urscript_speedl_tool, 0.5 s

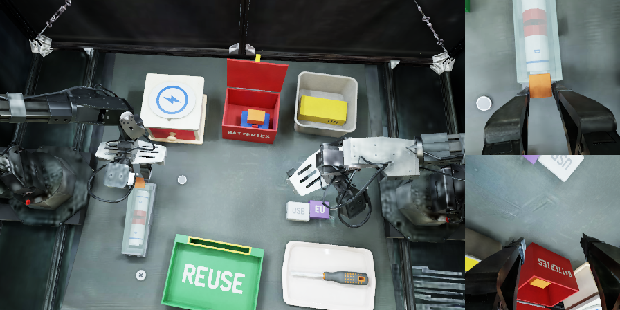R 171 782 203, -15 98 8, -82 -8 -56, 61. L -215 849 207, -4 90 -43, -100 -1 8, 23. Camera 923, 1 95 30, 100 -1 0

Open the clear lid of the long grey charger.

speedl(in_tool([0.134, 0.017, 0.010, -0.08, -0.08, -0.47]), a=5) # right
rq_move(37) # right
speedl(in_tool([0.044, 0.007, -0.041, -0.10, -0.32, 0.33]), a=5) # left
rq_move(197) # left
